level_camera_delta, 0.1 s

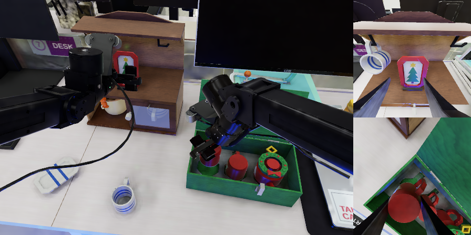R 89 513 374, -18 95 24, 81 0 59, 54. L -160 390 545, 15 34 93, 99 -1 -15, 73. Camera 607, 0 72 69, 100 0 0

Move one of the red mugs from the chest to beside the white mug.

R495468495501500500490 L476492500512501499499
